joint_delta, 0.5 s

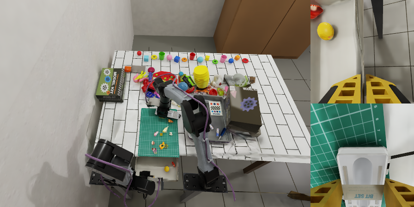R joints 30 130 102 -62 -1 -50, 378 -12 21, 1 3 -100, 98 -18 0, 46. L joints -105 95 2 31 -21 -7, 7 27 -72, 24 -51 -83, -96 -2 -26, 2. Camera -177 14 946, 55 2 -83, 6 -100 1

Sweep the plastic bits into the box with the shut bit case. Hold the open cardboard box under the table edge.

R575393306566488588454 L500500500500500500499
